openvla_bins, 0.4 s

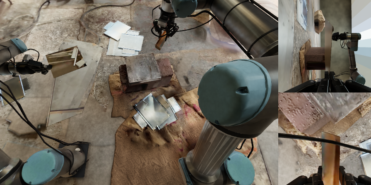R 141 -322 734, 1 38 93, -89 -41 18, 34. L -523 -148 741, 100 -3 -3, -3 -36 -93, 5. Camera 776, -1 -38 -93

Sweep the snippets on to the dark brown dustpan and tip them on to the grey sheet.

164 109 179 128 143 166 0 83 119 155 126 118 114 0
